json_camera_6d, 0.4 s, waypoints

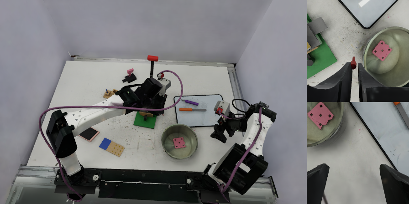R 292 120 853, -62 4 78, 53 -72 45, 76. L 37 38 861, 55 6 83, 75 41 -52, 9. Camera 935, 1 -54 -84
{"right": {"position": [0.292, 0.120, 0.853], "rotation": [-0.579, -0.697, -0.423, 0.530, -0.716, 0.454], "gripper": 0.076}, "left": {"position": [0.037, 0.038, 0.861], "rotation": [0.376, -0.909, -0.181, 0.745, 0.413, -0.524], "gripper": 0.009}}

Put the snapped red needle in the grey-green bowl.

{"right": {"position": [0.292, 0.120, 0.853], "rotation": [-0.580, -0.696, -0.422, 0.530, -0.717, 0.453], "gripper": 0.077}, "left": {"position": [0.083, 0.098, 0.855], "rotation": [0.303, -0.919, -0.252, 0.630, 0.392, -0.670], "gripper": 0.000}}
